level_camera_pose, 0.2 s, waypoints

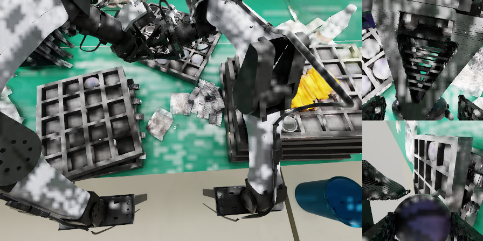R -78 365 383, -91 35 -22, 34 94 11, 48. L -91 345 374, 62 72 31, 43 2 -90, 63. Camera 547, 3 92 39, 100 -3 0
R480591346409535478534594511048 L477586343562572531543502410063

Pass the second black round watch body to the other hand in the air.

R480591346409535478534594511043 L477590344559574532546501411064
